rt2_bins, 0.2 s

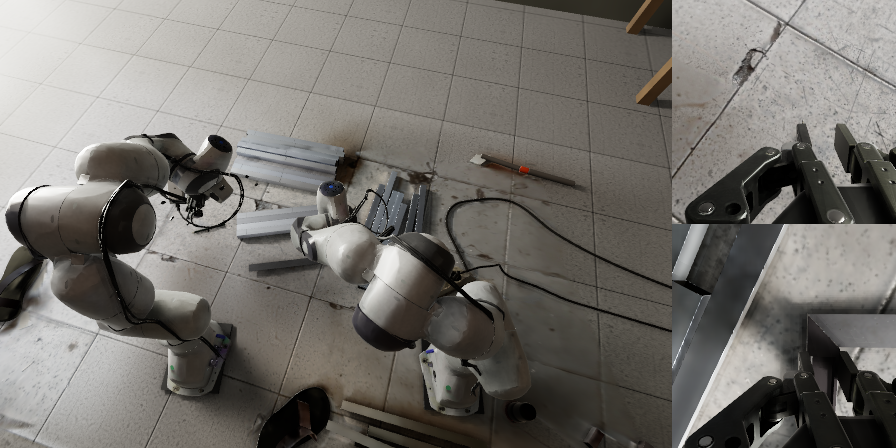R 335 -6 18, -9 -3 -100, -20 98 -1, 24. L 388 480 129, -19 50 -84, 93 36 0, 25. Camera -194 -45 1180, 48 3 -88, 7 -100 0

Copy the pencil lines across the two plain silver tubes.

0 128 128 128 128 128 128 255 128 128 128 128 128 128 180
